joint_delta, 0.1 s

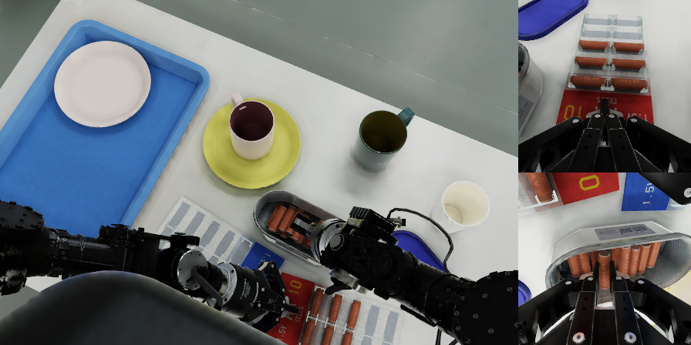R joints 71 7 -34 58 -16 -2 -23, 350 -23 42, 23 24 -94, 5 96 26, 14. L joints -26 6 -9 -68 -25 13 11, 218 -32 18, 15 -69 -71, -98 -21 0, 0. Camera 112 -23 1000, 30 14 -95, 42 -91 0

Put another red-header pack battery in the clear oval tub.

R502497497503503498500486
